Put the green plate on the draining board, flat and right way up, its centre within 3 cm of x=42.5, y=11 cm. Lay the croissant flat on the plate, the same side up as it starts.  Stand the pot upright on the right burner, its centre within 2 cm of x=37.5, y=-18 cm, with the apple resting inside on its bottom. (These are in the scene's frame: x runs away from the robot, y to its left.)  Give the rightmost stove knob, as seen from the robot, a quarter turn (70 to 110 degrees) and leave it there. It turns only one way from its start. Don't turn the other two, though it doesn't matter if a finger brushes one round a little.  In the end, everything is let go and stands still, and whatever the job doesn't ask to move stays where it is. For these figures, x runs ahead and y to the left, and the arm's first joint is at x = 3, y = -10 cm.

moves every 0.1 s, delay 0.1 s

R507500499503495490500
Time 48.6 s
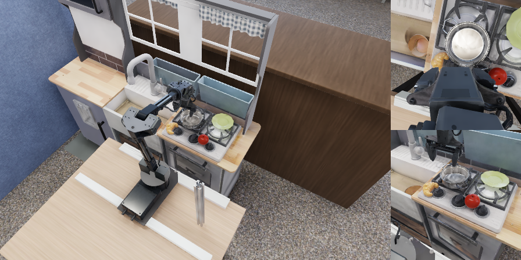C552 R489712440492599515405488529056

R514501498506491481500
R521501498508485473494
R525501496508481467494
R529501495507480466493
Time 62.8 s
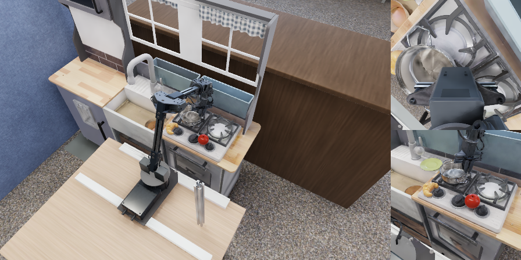C552 R506731454486599494407485466005

R501496500
R501498500
hold
hold
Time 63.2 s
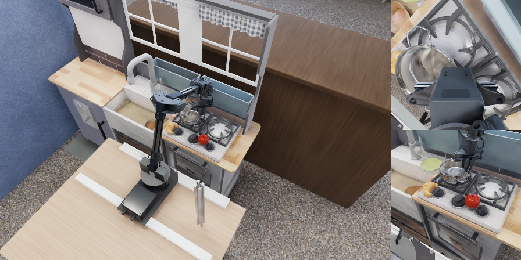C552 R506730454487599495407486466005

R514501494500511500496
R528504487500520501496
R542504480500527500496
R548504476500530500496
R547504475500531501496
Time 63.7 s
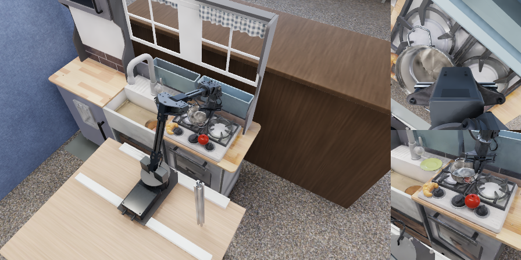C552 R517729448487599498401487493005

R545505474500531502496
R540511479500524501496
R535517483501517500496
R516522490500508501496
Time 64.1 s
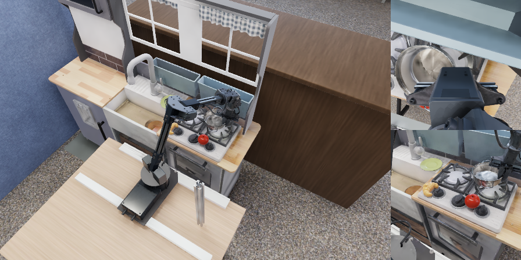C552 R534730439488599504405487529005

R503523495499502502496
R498515498499500502520
R498509499500500501520
R498507500500500501514
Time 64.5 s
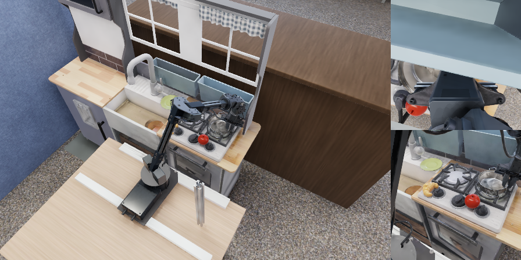C552 R537734437488599504407487534016

R498507499
R498506499
R498506499
R498506499
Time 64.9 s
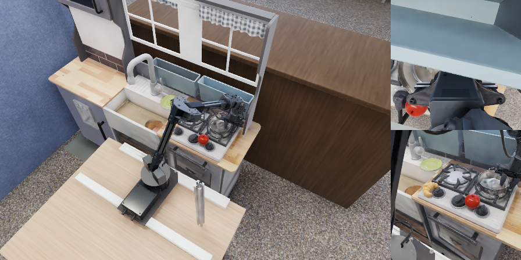C552 R537735437488599504407487534023

R499504499
R499502500
hold
hold
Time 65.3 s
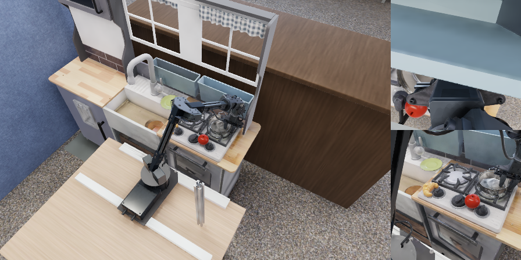C552 R537736437487599504407486534023

hold
R504478499501499499500
R508456498501497498500
R482464488500486495515
R457476479501476490515
R441489472499473490520
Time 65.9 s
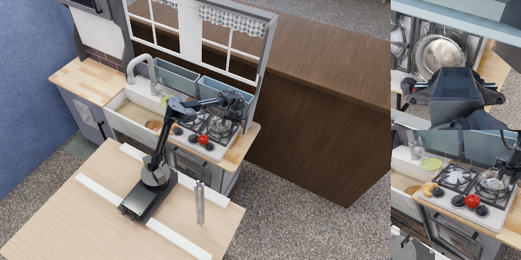C552 R532727434488599503403488523034

R437494474499472491513
R454503480500477492513
R472512488501482493507
R488509494500490496500
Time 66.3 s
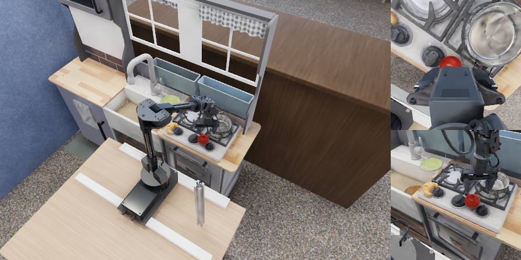C552 R511728426498600500401498490054

R495501497499496499500
R501496500
R501496500
R501497500
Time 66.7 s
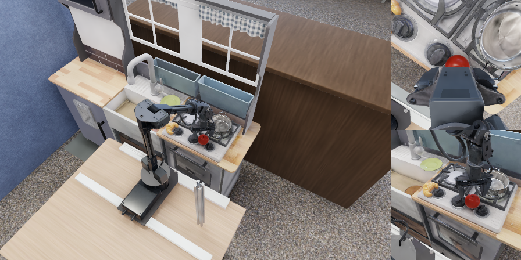C552 R509731425499600499401499485056

R501496500
R500498500
hold
hold
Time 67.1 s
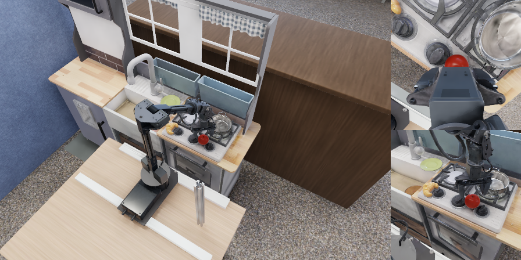C552 R509730425500600500401500484056

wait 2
R500507500
R500515500500501501500
R499519499
R498520499
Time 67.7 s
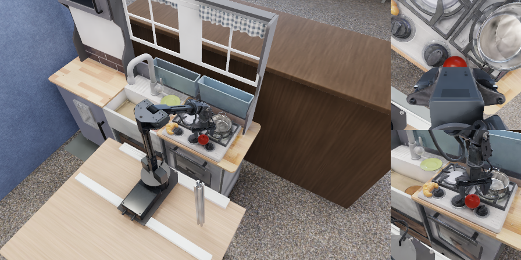C552 R510731425502600501401502484056

R498520498
R498519498
R499513499499501501460
R498507499499500501460
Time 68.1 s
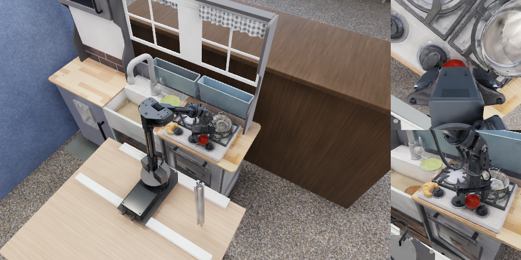C552 R510737425502600501401502484050

R498504499499501501460
R498503499499501501460
R499503500500501501460
R499503499500501501460
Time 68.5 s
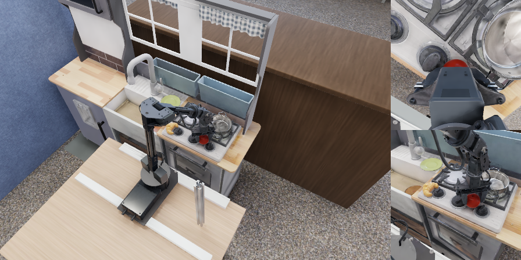C552 R510738425502600501401502484043

R501487500
R503471500500501500490
R503467500
R504468503503501497490
R503481502
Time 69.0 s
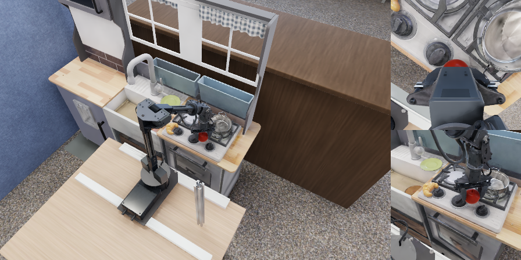C552 R509731424499600498401499483043

R503491501
R503495500
R503495501
R503495501
R502495501
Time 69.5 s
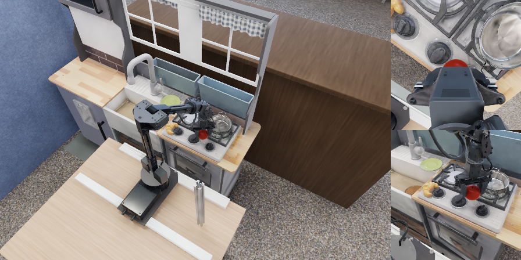C552 R509729425500600500401500483043

R501496500
R502497500
hold
hold
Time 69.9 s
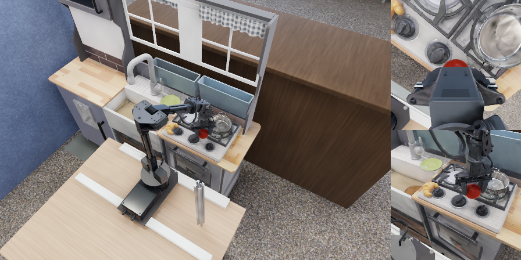C552 R509728425501600500401501483043

hold
R510493508499498501490
R519486518499496501490
R532488530500494500490
R539495536499493501490
R535511532499495500490
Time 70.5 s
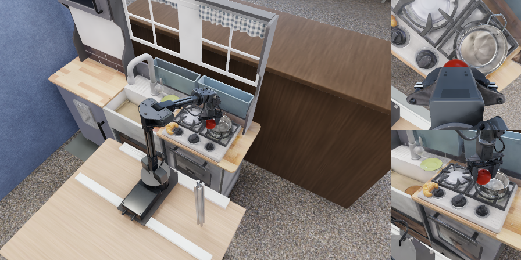C552 R519720434502600501402502478043

R528524526500496500490
R512532512499497502490
R502533503499499502490
R497526499
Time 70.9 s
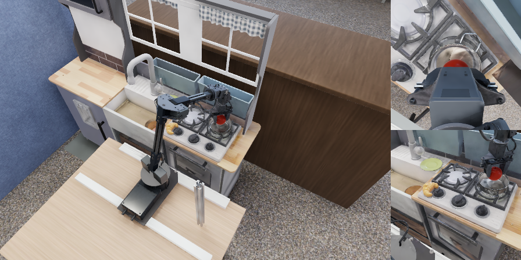C552 R528727442502600501403503474043

R496522499
R497515500499499502514
R497509500499499502513
R497507499499499501511
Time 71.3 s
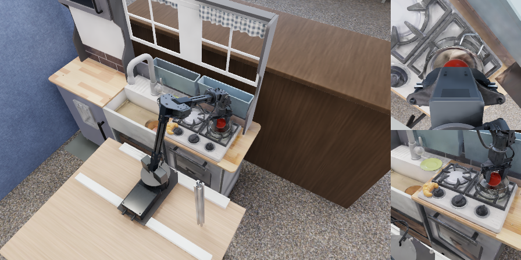C552 R528732442502600501403502475049

R497507499
R497506500
R497506500
R498505500
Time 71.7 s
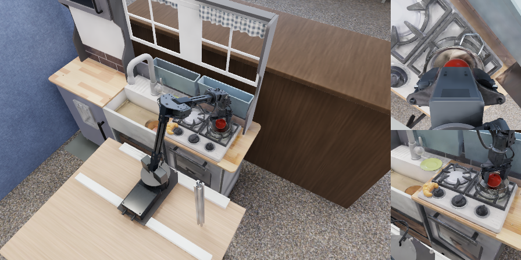C552 R528732442502600500403502475055

R499504500
R499502500
hold
hold
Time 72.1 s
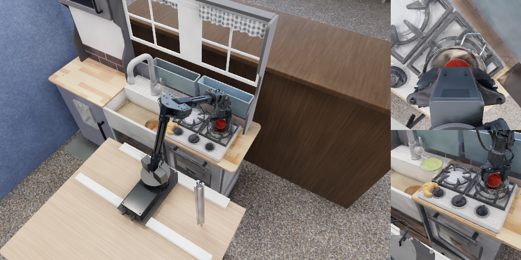C552 R528733442501600500403501474055

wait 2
R501478498
R502456497501500499500
R490466473501498498500
R479480451503497497500
R475502442501498500500
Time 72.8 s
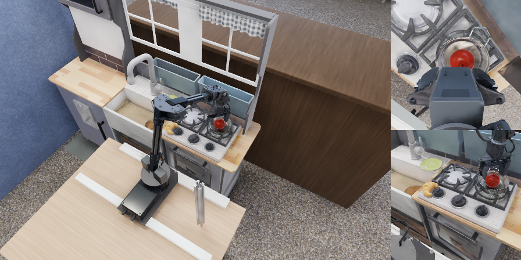C552 R524725435500600499405500470055

R478515447501499500500
R488529470500499499500
R495539491500500500500
R499531500
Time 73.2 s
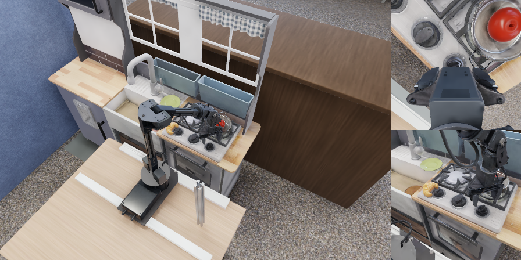C552 R517733419503600500406503467055

R497526498499500503500
R498512499500500502460
R499503500500501501460
R499501500500501500460
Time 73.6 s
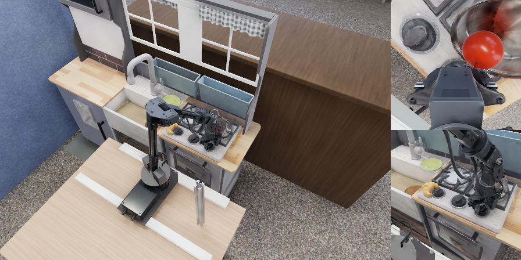C552 R516741419501600500406501466037

R501500501500501499468
R502500501500501500468
R502500500500501500468
R501500501
hold
hold
R502500501
R502500501
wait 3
R502500501
hold
R502500501501511499490
R502500501500521500490
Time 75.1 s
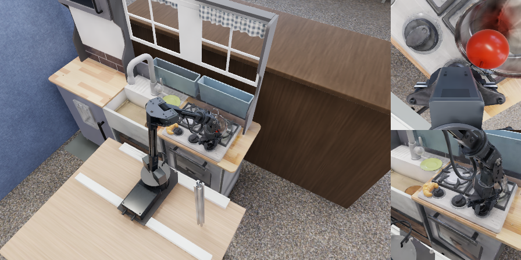C552 R516741419501600500405501469033

R502500501500533499490
R503499501500543499490
R503499502501546499490
R503499502501547499490
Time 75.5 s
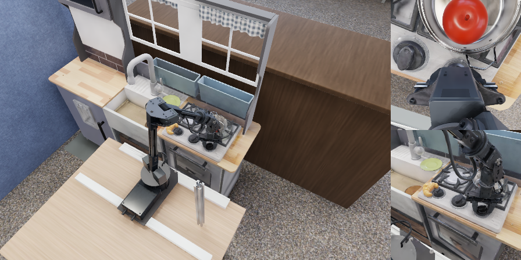C552 R516741418501600500402501522033

R503499502501547500490
R503499502501547500490
R502499501500541500490
R503499501500535500490
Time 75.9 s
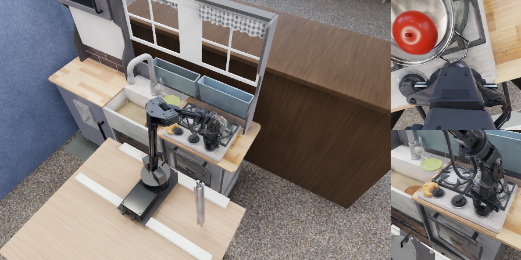C552 R516741418501600500439500579033

R503499501500524500490
R502500500500513500490
R502499501500506500518
R502500501500502500518
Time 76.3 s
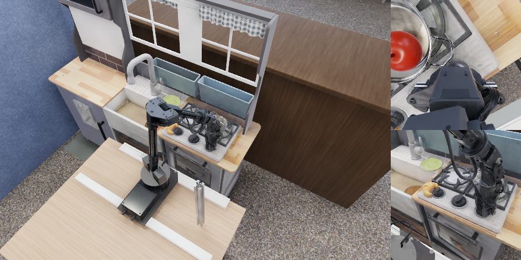C552 R516741418501600500465500594034

R502499501500502500515
R502498501
R502498501
R502498502
